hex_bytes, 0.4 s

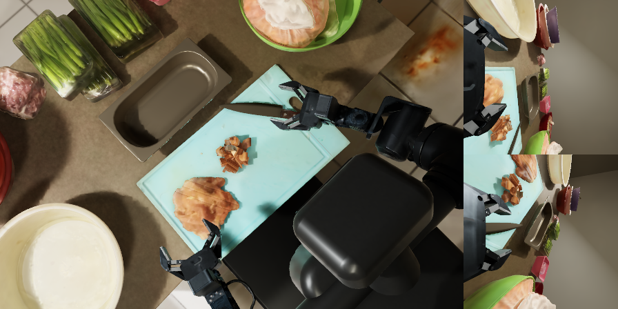R 114 902 273, -88 36 31, 25 -19 95, 79. L -120 873 -38, -53 24 81, 84 1 55, 107. Camera 1012, 0 99 16, 100 0 0

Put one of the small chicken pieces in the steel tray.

8E56C29B8A2672256B60A800800800800800800000
